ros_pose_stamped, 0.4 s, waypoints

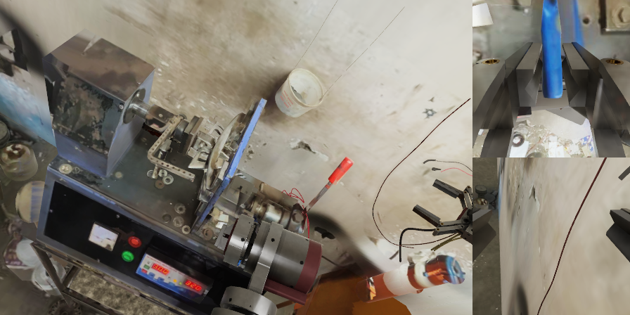R 250 -475 133, 92 0 -38, 14 -94 32, 82. L 430 -20 31, -2 -41 -91, -88 -43 21, 16. Camera 421 314 745, 22 -54 -81, -61 -72 31
right_pose: {position: {x: 0.2503, y: -0.4745, z: 0.1333}, orientation: {x: 0.818, y: 0.148, z: 0.547, w: 0.097}}
right_gripper: {position: 0.0817}
left_pose: {position: {x: 0.4304, y: -0.0201, z: 0.0307}, orientation: {x: 0.839, y: -0.502, z: 0.101, w: 0.186}}
left_gripper: {position: 0.0163}

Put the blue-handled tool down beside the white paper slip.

right_pose: {position: {x: 0.2505, y: -0.4744, z: 0.1333}, orientation: {x: 0.818, y: 0.148, z: 0.548, w: 0.098}}
left_pose: {position: {x: 0.4297, y: -0.0204, z: 0.0291}, orientation: {x: 0.837, y: -0.506, z: 0.102, w: 0.182}}
left_gripper: {position: 0.0075}
